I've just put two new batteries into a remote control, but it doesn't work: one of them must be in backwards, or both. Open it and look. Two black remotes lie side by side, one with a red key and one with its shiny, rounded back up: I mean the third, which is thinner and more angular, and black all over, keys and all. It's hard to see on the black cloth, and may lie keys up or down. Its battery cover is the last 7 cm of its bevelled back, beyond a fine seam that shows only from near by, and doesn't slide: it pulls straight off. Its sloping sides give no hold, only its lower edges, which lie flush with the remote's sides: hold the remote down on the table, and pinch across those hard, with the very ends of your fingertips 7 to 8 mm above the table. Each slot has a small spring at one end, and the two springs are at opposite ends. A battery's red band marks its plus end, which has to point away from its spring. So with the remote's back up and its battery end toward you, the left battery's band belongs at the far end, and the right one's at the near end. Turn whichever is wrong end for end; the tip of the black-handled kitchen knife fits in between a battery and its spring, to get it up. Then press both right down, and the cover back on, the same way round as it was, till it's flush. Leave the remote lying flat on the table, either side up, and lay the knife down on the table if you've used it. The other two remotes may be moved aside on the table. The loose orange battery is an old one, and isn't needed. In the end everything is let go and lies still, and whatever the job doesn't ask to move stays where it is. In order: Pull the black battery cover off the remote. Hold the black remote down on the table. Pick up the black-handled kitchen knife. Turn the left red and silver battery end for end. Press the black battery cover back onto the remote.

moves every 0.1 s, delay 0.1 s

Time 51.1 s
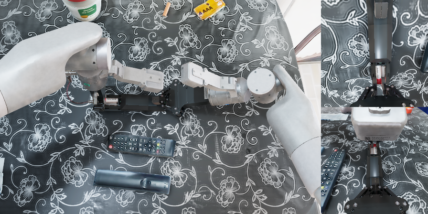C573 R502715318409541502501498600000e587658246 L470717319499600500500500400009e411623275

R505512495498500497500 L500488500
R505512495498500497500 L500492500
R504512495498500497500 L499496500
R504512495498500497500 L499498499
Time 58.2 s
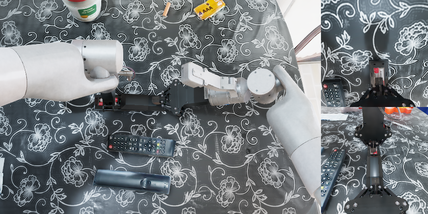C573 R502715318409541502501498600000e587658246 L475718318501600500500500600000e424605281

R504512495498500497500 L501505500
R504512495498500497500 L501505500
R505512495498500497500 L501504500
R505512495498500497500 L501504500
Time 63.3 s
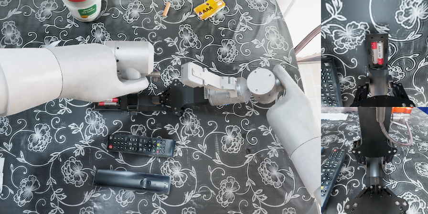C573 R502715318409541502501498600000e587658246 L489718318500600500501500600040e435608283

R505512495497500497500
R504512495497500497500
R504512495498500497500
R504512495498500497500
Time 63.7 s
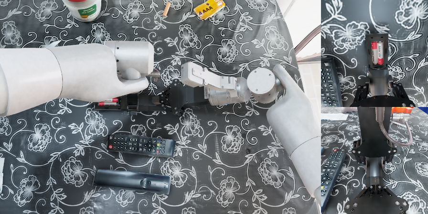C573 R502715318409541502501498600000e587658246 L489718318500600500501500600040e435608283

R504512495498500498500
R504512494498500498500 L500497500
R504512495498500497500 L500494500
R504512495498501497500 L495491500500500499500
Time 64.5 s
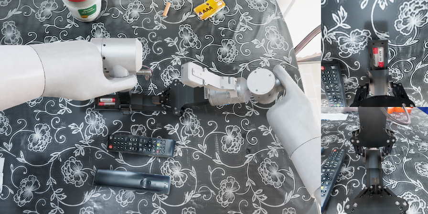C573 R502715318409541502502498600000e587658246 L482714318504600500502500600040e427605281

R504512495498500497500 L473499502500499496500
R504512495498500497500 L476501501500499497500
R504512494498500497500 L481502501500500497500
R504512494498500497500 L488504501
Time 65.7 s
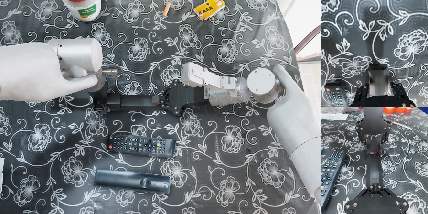C573 R502715318409541502501498600000e587658246 L471716318510599500501500600040e416604279

R504512495498500497500
R504512495498500497500
R504512494498500497500 L500503499
R504512494498500497500 L500506499
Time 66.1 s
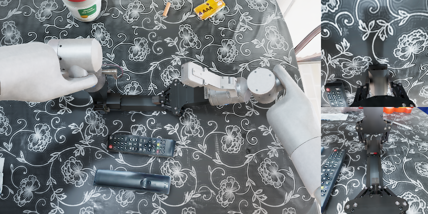C573 R502715318409541502501498600000e587658246 L471717318510599500501500600040e416604279

R504512494498500498500 L500505500500500500514
R504512495498500498500 L501502500500500500507
R504512495498500497500
R504512494498500497500
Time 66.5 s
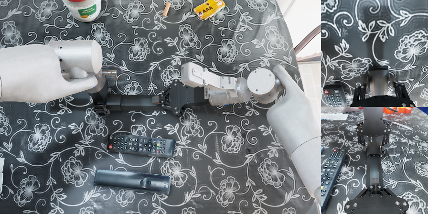C573 R502715318409541502501498600000e587658246 L471718318510599500501500600048e416605279

R504512494498500497500
R504512495498500497500
R504512495498500498500
R504512494498500498500 L502491500500500505500
R504512494498500497500 L503482500500500511500
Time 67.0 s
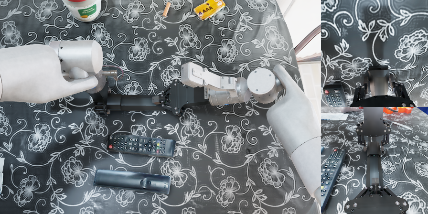C573 R502715318409541502501498600000e587658246 L471718318509600500501500600047e417605279

R504512495498500497500 L505484502501500507460
R504512495498500497500 L502494502501500502460
R504512494498500498500 L499499501500500500465
R504512494498500498500 L499499500500500500485
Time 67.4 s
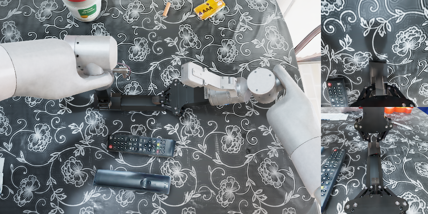C573 R502715318409541502501498600000e587658246 L473714318501600500501500600008e422602280

R504512495497500497500
R504512495497500497500
R504512495498500497500
R504512494498501498500
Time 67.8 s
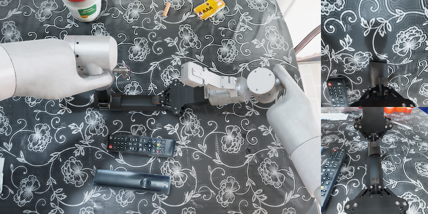C573 R502715318409542502501498600000e587658246 L473713318501600500501500600000e422602280

R504512494498500498500 L500505500
R504512494498500498500 L500508500
R504512495498500497500 L500510500
R504512495498500497500 L501507499
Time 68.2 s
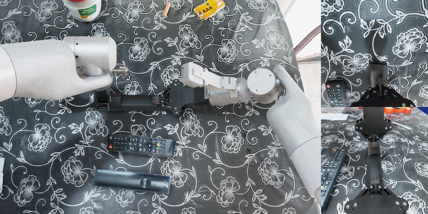C573 R502715318409541502501498600000e587658246 L472715318501600500501500600000e422603280

R504512494498500497500 L501506499
R504512494498500497500 L501506500
R504512494498500497500 L501505500
R504512494498500498500 L501506499
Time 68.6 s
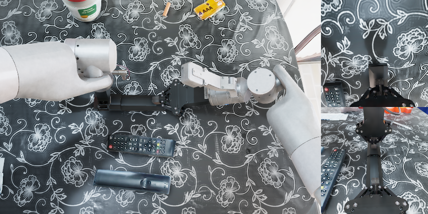C573 R502715318409541502501498600000e587658246 L472717318501600500501500600000e422604280

R504512494498500498500 L501508499
R504512495498500497500 L501506499
R504512495497500497500 L501503499
R504512494497500497500 L501503499
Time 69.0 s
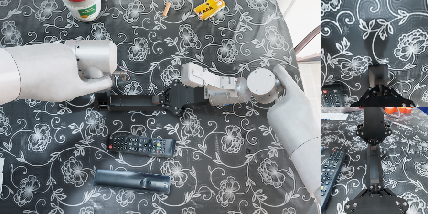C573 R502715318409541502501498600000e587658246 L472718318501600500500500600000e422605281

R504512494498500498500 L501503499
R504512494498500498500 L501503499
R504512495498500498500 L501503499
R504512495498500497500 L501503499
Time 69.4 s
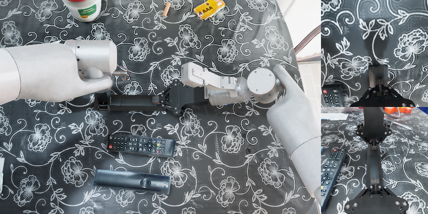C573 R502715318409541502501498600000e587658246 L472718318501600500500500600000e422605281

R504512494498500497500 L501503499
R504512494498500497500 L501503499
R504512494498500497500 L501503499
R504512494498500498500 L501503499
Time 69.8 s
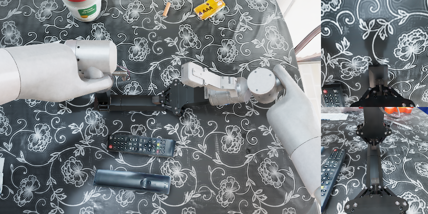C573 R502715318409541502501498600000e587658246 L472718318501600500500500600000e422605281

R502506496498500498500 L501497499
R501501497497500498500 L501491499
R507493497498500498500 L499484499
R513486497 L495479501
R516478500500500499540 L494475501500500500540
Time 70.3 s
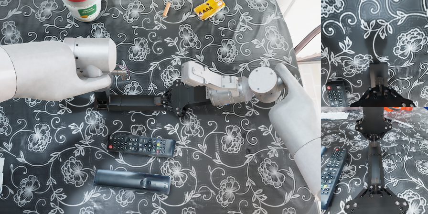C573 R504714318410544501501500600000e589657246 L472714318501600500501500600000e421602280

R518476500500500499540 L493473501500500500540
R515479501500500499540 L495478501500500500540
R512485501500501499533e514487499 L496484501500500500532
R505491501501500500520e509491501 L498492500500500500519
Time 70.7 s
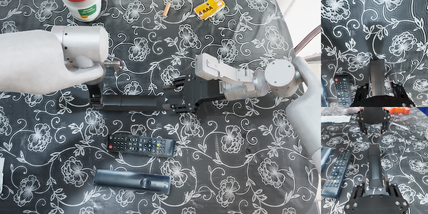C573 R510706318410544501502501600045e594653244 L469705318501600500501500600045e418596278

R503498501501500499510 L499497500500500500509
hold
hold
hold
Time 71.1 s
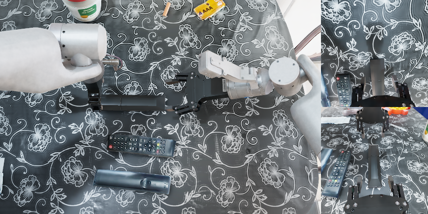C573 R511704318410545502502500600059e596651244 L469704318501600500501500600059e418594278

hold
hold
hold
hold
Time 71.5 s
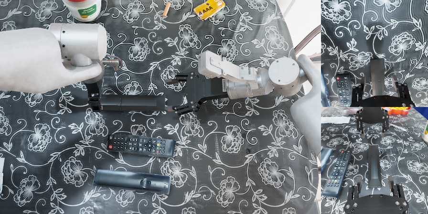C573 R511704318411545502502500600059e596651244 L469704318501600500501500600059e418594278

hold
hold
hold
hold
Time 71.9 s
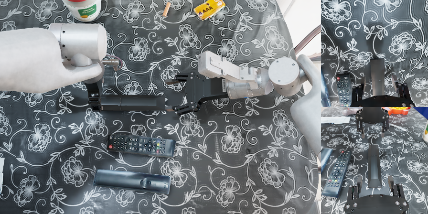C573 R511704318411545502502500600059e596651244 L469704318501600500501500600059e418594278

hold
hold
hold
hold
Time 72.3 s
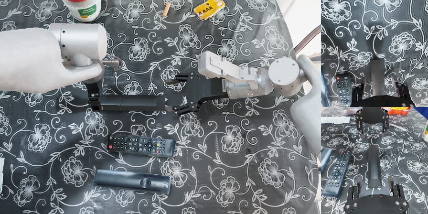C573 R511704318411545502502500600059e596651244 L469704318501600500501500600059e418594278

done
